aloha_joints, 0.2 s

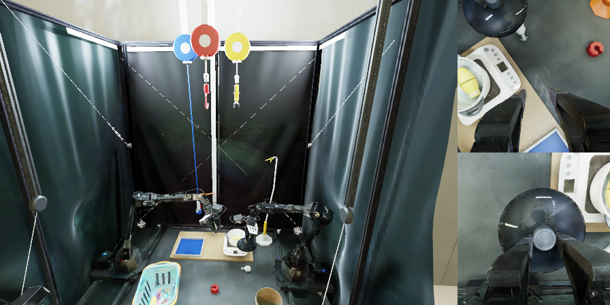R joints -25 -26 39 10 60 -32, 81 -210 183, -1 31 -95, 100 7 1, 26. L joints 22 13 -8 -30 61 61, 107 -36 224, -26 -51 -82, -86 50 -4, 26. Camera -999 -168 1026, 96 6 -28, 6 -100 1
[0.381, 0.230, -0.133, -0.525, 1.070, 1.069, 0.42, -0.439, -0.462, 0.684, 0.182, 1.054, -0.553, 0.43]

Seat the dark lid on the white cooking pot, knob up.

[0.375, 0.240, -0.134, -0.524, 1.074, 1.064, 0.44, -0.570, -0.391, 0.602, 0.181, 1.073, -0.585, 0.00]
